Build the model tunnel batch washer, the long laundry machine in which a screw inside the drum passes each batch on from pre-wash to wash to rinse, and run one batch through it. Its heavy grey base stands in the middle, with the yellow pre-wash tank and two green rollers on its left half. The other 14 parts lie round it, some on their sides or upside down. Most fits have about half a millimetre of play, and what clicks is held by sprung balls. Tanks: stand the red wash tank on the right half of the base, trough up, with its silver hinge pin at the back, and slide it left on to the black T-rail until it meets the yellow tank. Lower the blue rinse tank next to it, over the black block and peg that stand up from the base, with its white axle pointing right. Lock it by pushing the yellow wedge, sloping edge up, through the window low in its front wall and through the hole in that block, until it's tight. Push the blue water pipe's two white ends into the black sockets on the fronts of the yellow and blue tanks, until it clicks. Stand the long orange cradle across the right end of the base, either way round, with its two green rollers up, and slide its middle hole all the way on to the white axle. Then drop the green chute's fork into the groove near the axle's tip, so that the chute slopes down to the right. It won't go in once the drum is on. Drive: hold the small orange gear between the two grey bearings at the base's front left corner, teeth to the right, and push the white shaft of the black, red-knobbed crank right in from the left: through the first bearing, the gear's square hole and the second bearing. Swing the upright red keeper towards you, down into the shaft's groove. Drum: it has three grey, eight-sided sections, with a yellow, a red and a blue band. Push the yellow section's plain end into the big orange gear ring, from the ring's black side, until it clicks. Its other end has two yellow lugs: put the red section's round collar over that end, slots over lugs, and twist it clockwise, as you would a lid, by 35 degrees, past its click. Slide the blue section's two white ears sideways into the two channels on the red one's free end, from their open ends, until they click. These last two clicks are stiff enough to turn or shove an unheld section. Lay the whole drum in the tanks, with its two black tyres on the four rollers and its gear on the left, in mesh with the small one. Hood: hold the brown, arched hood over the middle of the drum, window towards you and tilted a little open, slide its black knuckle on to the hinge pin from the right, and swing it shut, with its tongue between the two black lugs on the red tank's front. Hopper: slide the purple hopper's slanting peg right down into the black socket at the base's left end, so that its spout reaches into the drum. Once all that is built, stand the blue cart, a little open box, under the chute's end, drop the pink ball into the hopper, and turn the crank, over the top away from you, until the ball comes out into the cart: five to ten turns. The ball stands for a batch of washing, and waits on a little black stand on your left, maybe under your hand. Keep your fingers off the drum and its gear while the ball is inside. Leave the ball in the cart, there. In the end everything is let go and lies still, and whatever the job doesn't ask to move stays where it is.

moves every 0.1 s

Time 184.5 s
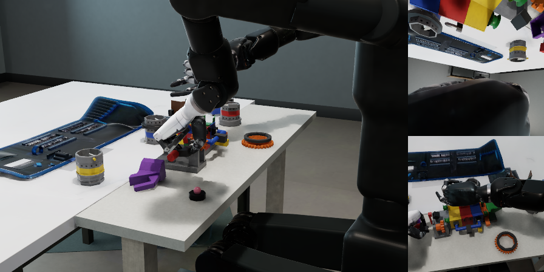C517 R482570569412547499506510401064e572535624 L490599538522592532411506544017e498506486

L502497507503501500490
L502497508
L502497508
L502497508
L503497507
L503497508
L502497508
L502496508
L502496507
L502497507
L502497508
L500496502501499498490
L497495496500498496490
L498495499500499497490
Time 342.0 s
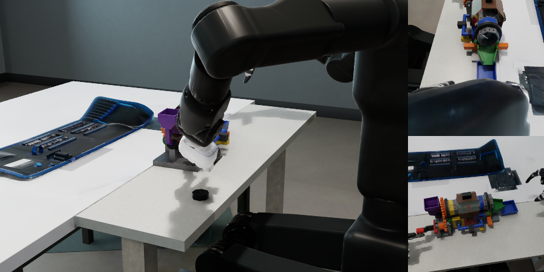C517 R521576632475577441408500538077e603565632 L500584531526486595464590523080e509523442

L481482507
L478487509
L479497510
L482505510
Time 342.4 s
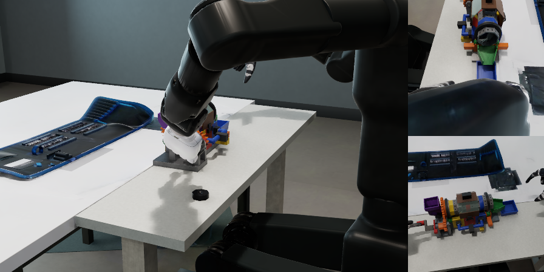C517 R521576632475577441408500538077e603565632 L491581533525487596462590522080e507521445

L487515507
L492522505
L500525501
L507526498e497513508
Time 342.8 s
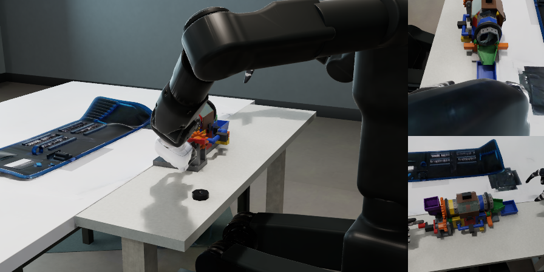C517 R521576632475577441408500538077e603565632 L487588535526486596461589524080e505526449

L515523493e500509502
L520519492
L523510490
L524503489
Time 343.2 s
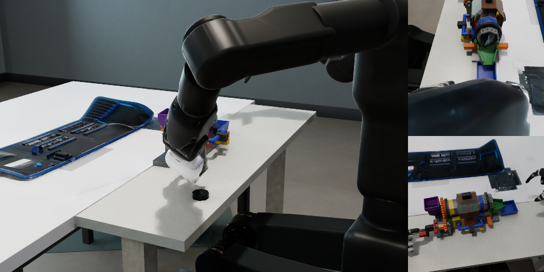C517 R521576632475577441408500538077e603565632 L493593534527485595462589524081e505528449

L521493489
L516486490
L509479494
L503476497
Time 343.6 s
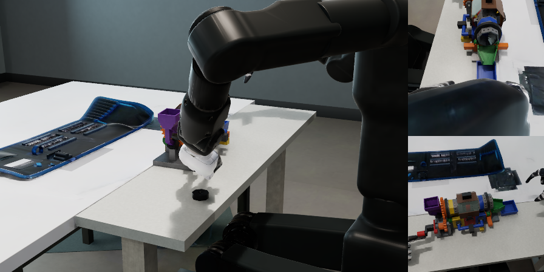C517 R521576632475577441408500538077e603565632 L500588530526486595463590523081e508524444

L493475501
L487476503
L482482507
L479488509
